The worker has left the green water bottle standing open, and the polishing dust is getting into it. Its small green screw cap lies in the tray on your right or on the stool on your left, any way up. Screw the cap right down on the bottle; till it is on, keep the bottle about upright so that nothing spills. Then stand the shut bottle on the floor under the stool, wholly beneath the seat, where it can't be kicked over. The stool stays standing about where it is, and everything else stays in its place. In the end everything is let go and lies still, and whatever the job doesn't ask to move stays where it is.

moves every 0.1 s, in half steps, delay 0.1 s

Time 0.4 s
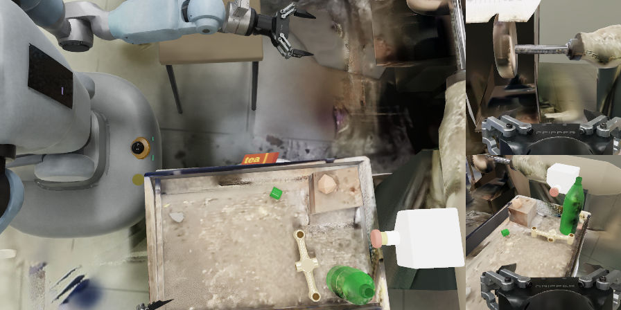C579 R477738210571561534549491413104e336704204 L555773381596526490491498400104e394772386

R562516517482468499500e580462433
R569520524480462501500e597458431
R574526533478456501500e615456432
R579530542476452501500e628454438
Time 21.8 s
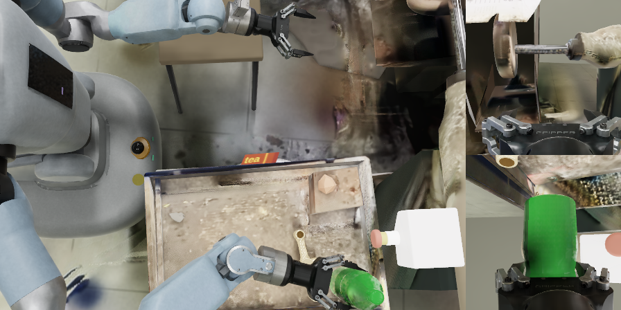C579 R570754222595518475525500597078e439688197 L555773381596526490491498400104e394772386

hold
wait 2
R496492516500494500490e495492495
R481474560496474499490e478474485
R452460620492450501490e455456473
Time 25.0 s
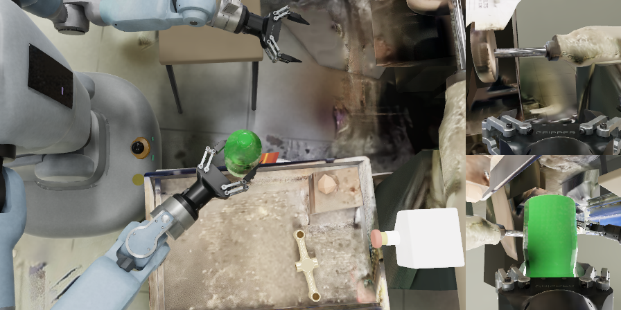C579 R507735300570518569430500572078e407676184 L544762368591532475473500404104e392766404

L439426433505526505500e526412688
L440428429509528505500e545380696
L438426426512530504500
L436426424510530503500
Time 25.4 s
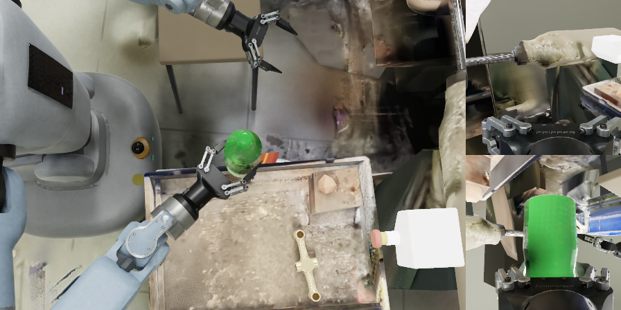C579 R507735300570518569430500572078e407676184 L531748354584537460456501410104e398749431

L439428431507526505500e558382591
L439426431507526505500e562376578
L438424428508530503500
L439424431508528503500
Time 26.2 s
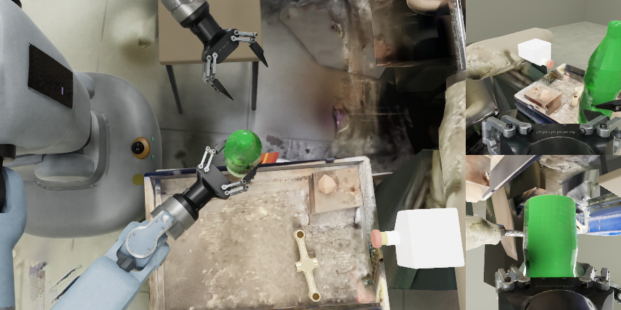C579 R507735300570518569430500572078e407676184 L506721326558549435425500433104e420704452

L445430435508526503500e547380495
L462448442506520501500
L479466452504514501500
L484482459504510503500e533452481
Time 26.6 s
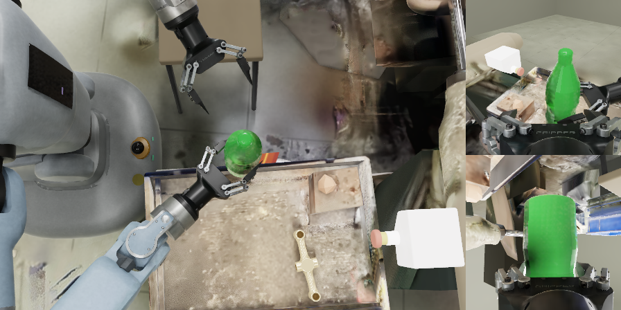C579 R507735300570518569430500572078e407676184 L496711314546553429416500446104e429687451

L493486477502506500500e518454488
L501496480502504500500
L505504479
L505506477
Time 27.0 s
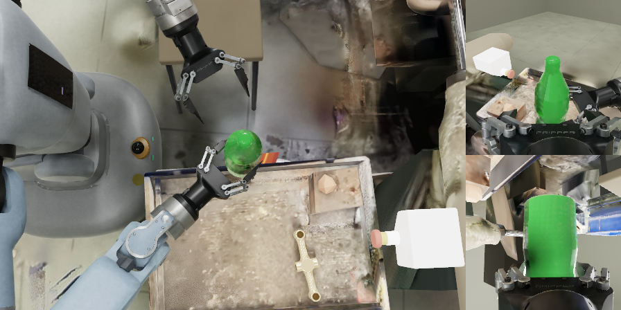C579 R507735300570518569430500572078e407676184 L495710309543554428414500449104e433680448

L505504482500502500500e510462489
L504504486e503454494
L507506493
L507508491
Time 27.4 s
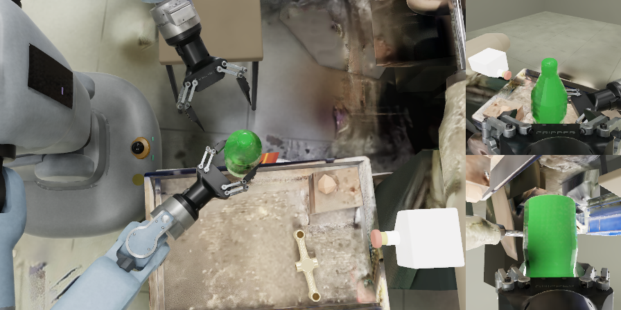C579 R507735300570518569430500572078e407676184 L496711306543554428414500449104e436675446

L508508489e507470491
L507508491e503460490
L505504497
hold
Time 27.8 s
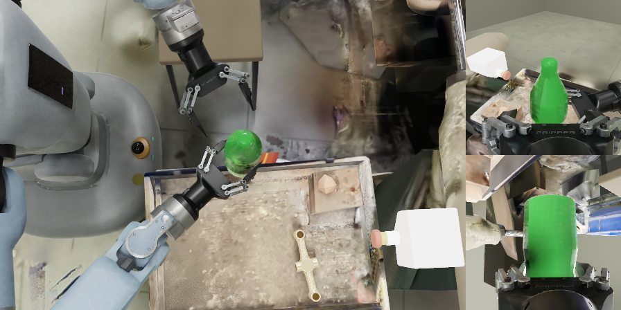C579 R507735300570518569430500572078e407676184 L497712304543554428414500449104e437671445

hold
hold
L505504491
L510508483
L519520468
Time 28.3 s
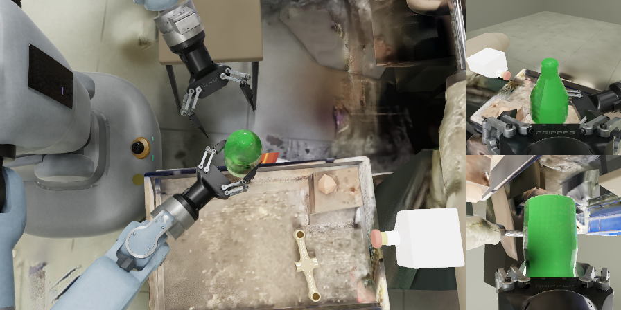C579 R507735300570518569430500572078e407676184 L498713302543554427414500449104e439670443

L524526463e537476465
L516524470e527470469
L517518480
L515516482
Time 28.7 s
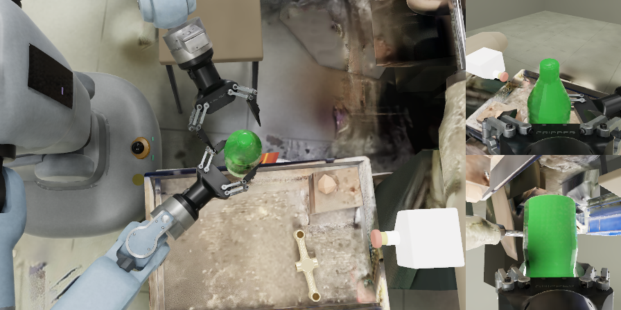C579 R507735300570518569430500572078e407676184 L502717296543554427414500449104e444667437

L515518482
L512516486e513486482
L510514489e510480483
L507506493
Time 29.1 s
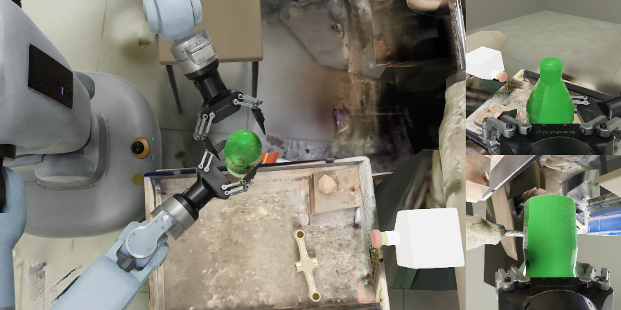C579 R507735300570518569430500572078e407676184 L504720293543554428414500449104e448666434

L505506493
L505506491
L507510491
L507510493
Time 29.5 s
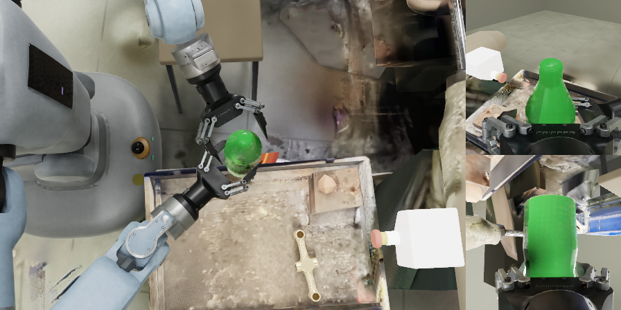C579 R507735300570518569430500572078e407676184 L505721291543554428414500449104e449664432

L505506497500500500460e503490492
L502502500500500500460e501488496
L502500502500500500460
L500500500500500500460
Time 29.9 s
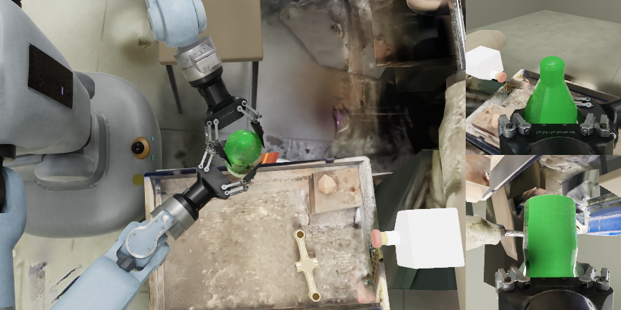C579 R507735300570518568430500572078e407676184 L505721290542554427414500450074e450664431

L502500500500500500460
L502500500500500500460
L502500500500500500460
hold
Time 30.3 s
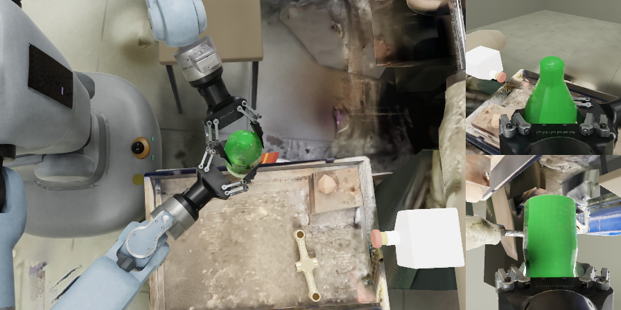C579 R507735300571518568430500572078e407676184 L505721290542554427414500450074e450664431

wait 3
R500500500500500500525
R500500500500500500525
R500500500500500500523
R498504500500500500508 L498496498
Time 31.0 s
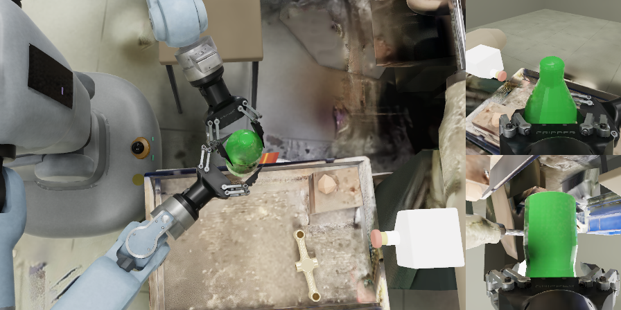C579 R507734300571518569430500572102e407676184 L505722291542555428414500449074e450664431

L498496498
R500506498 L498496498
R500504498 L498496498
hold
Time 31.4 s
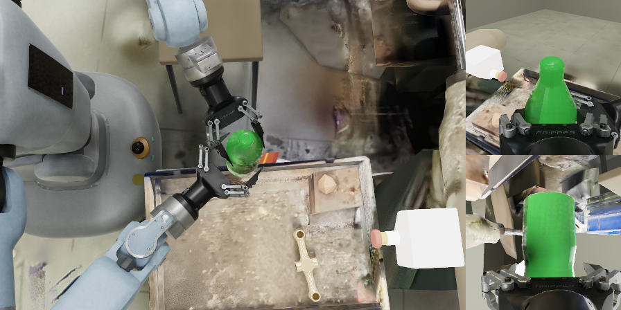C579 R506735300570518569430500571103e407676184 L505722290542554428414500450074e449664431

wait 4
L505500507
L512500512
L532500531
L548502545
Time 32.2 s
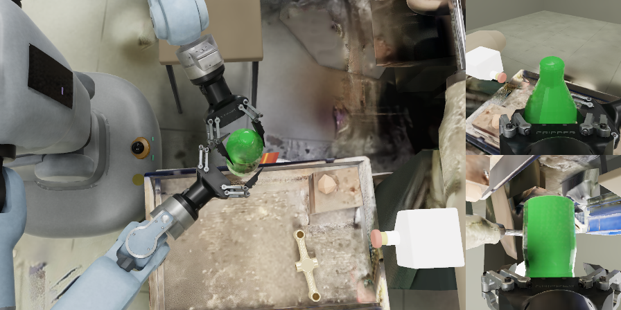C579 R507735300570518569430500572103e407676184 L507721292541554427413500451074e448664433

L547504563
L537506568
L506512570
L484516570
